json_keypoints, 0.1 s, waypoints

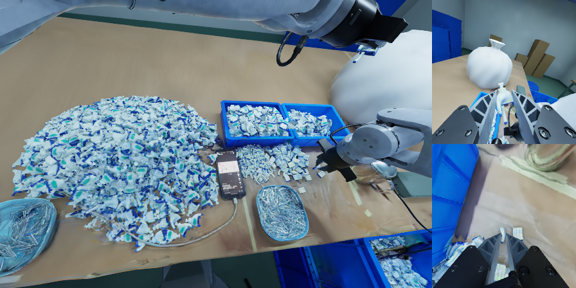R 280 -489 20, 5 -20 -98, -97 -24 0, 8. L 417 -399 354, 3 -96 -26, -95 -12 31, 25. Camera 152 -21 470, 47 -20 -86, -15 -98 15
{"right": {"points": [273.2, -464.6, 137.3, 292.9, -485.7, 20.0, 266.1, -492.2, 19.9]}, "left": {"points": [412.7, -283.4, 385.9, 395.3, -401.7, 361.1, 438.0, -396.5, 347.3]}}

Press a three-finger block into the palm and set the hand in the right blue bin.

{"right": {"points": [273.7, -463.7, 138.1, 295.6, -483.7, 20.7, 264.5, -491.3, 20.6]}, "left": {"points": [411.6, -283.6, 385.9, 406.8, -400.4, 357.0, 425.7, -398.0, 350.9]}}
